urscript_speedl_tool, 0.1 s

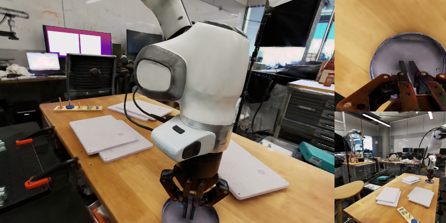R 70 311 269, -2 100 2, 99 2 -14, 7. Camera 333, 3 34 94, 100 -8 0

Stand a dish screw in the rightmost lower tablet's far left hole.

speedl(in_tool([0.000, 0.000, 0.000, -0.02, -0.05, 0.00]), a=5)
rq_move(230)
